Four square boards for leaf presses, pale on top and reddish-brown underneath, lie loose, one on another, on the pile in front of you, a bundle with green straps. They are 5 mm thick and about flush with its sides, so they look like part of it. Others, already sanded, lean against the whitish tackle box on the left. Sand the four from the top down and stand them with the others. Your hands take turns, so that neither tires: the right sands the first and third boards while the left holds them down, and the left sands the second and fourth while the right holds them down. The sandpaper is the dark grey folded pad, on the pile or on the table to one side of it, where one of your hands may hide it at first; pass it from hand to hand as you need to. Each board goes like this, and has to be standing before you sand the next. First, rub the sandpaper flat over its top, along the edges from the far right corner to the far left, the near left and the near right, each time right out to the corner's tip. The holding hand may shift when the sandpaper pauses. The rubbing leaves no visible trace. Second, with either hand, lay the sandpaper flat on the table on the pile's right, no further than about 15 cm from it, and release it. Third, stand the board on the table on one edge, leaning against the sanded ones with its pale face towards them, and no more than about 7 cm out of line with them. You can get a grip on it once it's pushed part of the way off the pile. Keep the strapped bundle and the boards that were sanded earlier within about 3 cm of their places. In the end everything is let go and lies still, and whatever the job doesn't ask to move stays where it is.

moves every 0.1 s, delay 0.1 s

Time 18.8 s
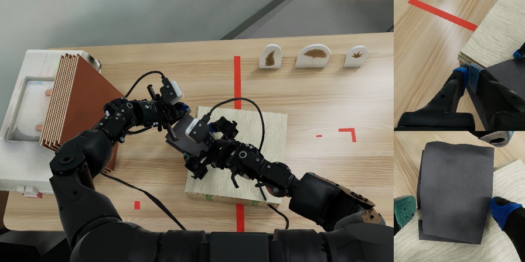C567 R475707329441566547559495580081e549659273 L477702348570563532540501408000e431638288

L519499504501499497500e509514497
L523499503501500496500e511516496
L522495504501499493500
L515496504501499495500
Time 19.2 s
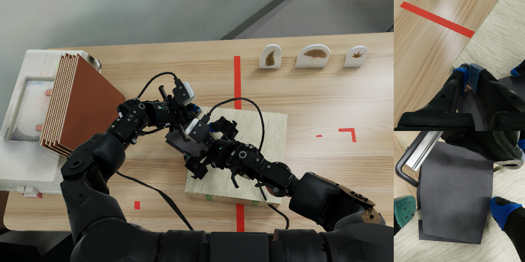C567 R475707329441566547559495581081e549659273 L482704349570563533541501409000e435642288

L509498503501500497500
L507499503501500497500
L505499503501500496500
L505501502501500497500
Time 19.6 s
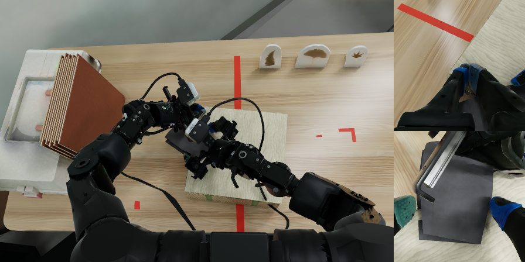C567 R475707329441566547559495581081e549659273 L484705350571562533542501409000e437643288

L504503500e507507499
L504505499e507507498
L503504498
L503504496
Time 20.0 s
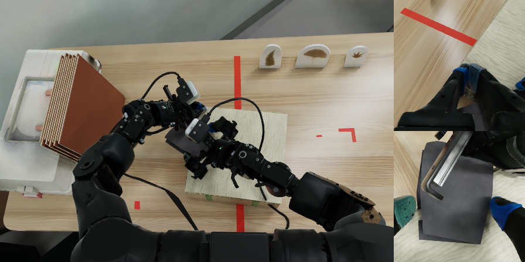C567 R475707329441566547559495581081e549659273 L484705351572560534542501409000e439645288

L503504496
L503504496
L503504496
L503504496
L503504496
L503504496
L502504496
L503504496
L503504496
L503504496
L502504496
R500500487499499500490 L503504496
R499501473498498501490 L503504496
R497501463497496501490 L502504496
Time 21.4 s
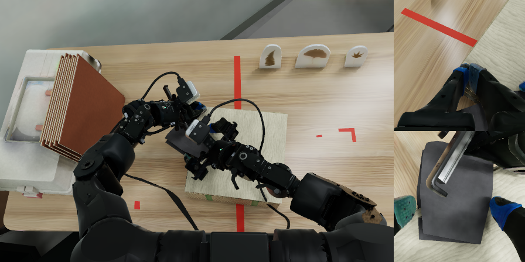C567 R475706326441565547559495580081e551659272 L484705351572560535543501410000e439645288

R495502459497495501490 L502504496
R494502459497495501490 L503504496
R494503457497495500490 L503504496
R494503457499495499490e503506475 L502504496
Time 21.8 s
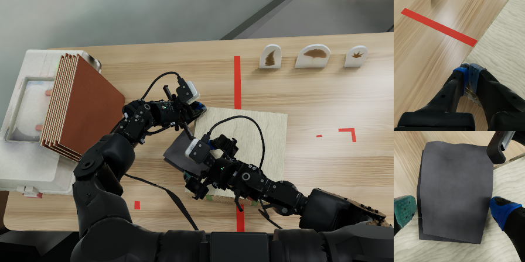C567 R474706315439565545556495583081e554660267 L484705351572560535543501410000e439645288

R494503456500495498490e501506472 L502504496
R496504469498497499490 L503504496
R498505482497498499490 L502504496
R500492495499499503490 L502504496
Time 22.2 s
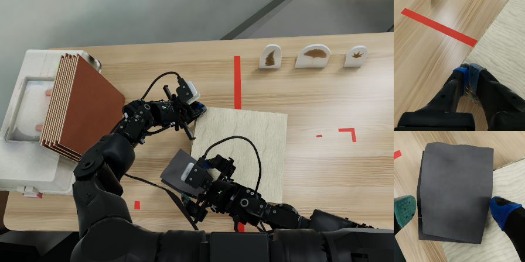C567 R473707304438566544552492585081e555662259 L484705351572560535543501410000e439645288

R501482495500499505490 L502504496
R512484495501500505490 L502504496
R520486498502502504490 L502504496
R518498500500502502490e512496488 L502504496
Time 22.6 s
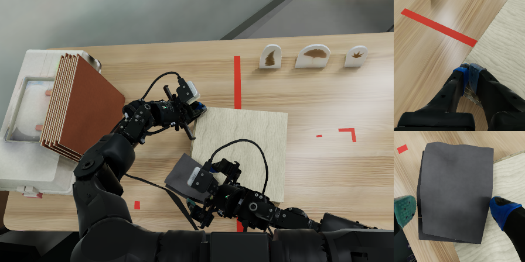C567 R479705300437566542550493586081e560660257 L484705351572560535543501410000e439645288

R511508503498502500490e502500491 L502504496
R520507502499503499490 L502504496
R532502499500504499490 L502504496
R528502500500503498490 L502504496
